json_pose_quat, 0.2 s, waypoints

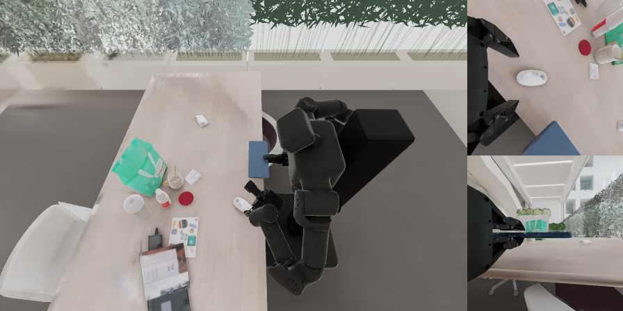R 122 -231 98, 100 -1 -2, -2 0 -100, 14. L 209 73 86, 35 -24 -90, -57 -82 0, 108. Camera 280 528 1220, 3 -57 -82, -100 -5 0
{"right": {"position": [0.122, -0.231, 0.098], "rotation": [0.495, -0.502, 0.507, -0.497], "gripper": 0.014}, "left": {"position": [0.209, 0.073, 0.086], "rotation": [0.066, 0.931, -0.294, 0.208], "gripper": 0.108}}

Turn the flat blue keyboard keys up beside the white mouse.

{"right": {"position": [0.123, -0.230, 0.102], "rotation": [0.497, -0.501, 0.502, -0.500], "gripper": 0.000}, "left": {"position": [0.210, 0.072, 0.085], "rotation": [0.069, 0.931, -0.295, 0.205]}}
